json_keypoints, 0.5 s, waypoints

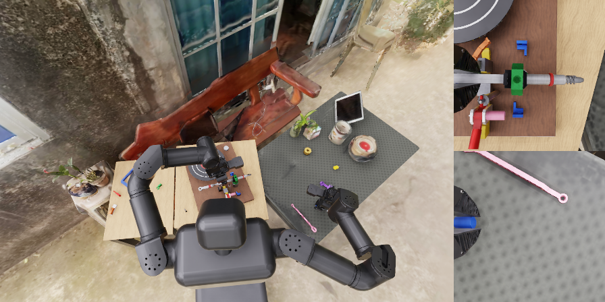R 208 -525 44, 5 8 -100, 87 -49 0, 14. L 361 -24 146, 4 -14 -99, -97 -24 0, 12. Camera -93 -20 1300, 49 -3 -87, -9 -100 -2
{"right": {"points": [202.9, -534.4, 163.4, 193.7, -516.3, 43.9, 223.1, -532.8, 43.9]}, "left": {"points": [356.7, -6.4, 264.6, 345.8, -27.6, 145.9, 376.9, -19.8, 146.0]}}

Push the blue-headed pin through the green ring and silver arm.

{"right": {"points": [203.2, -534.8, 163.5, 199.6, -519.7, 44.0, 217.1, -529.5, 44.0]}, "left": {"points": [354.1, 5.5, 254.2, 351.7, -27.4, 138.3, 371.1, -22.5, 138.3]}}
